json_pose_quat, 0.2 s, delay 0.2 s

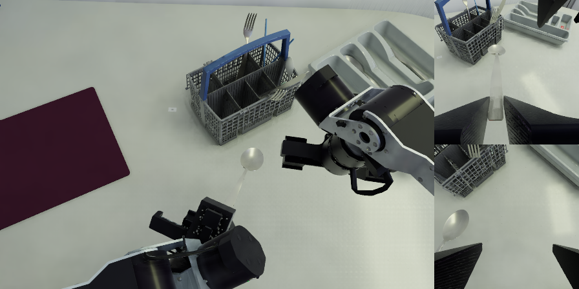R 279 -139 243, 25 -5 -97, -16 -99 1, 83. L 194 34 227, 64 -27 -72, -42 -91 -3, 15. Camera 13 50 833, 46 -2 -89, -1 -100 2
{"right": {"position": [0.279, -0.139, 0.243], "rotation": [0.015, 0.989, -0.080, 0.127], "gripper": 0.083}, "left": {"position": [0.194, 0.034, 0.227], "rotation": [0.067, 0.905, -0.203, 0.368], "gripper": 0.015}}

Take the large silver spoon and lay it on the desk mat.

{"right": {"position": [0.280, -0.149, 0.244], "rotation": [0.015, 0.988, -0.080, 0.128], "gripper": 0.088}, "left": {"gripper": 0.000}}
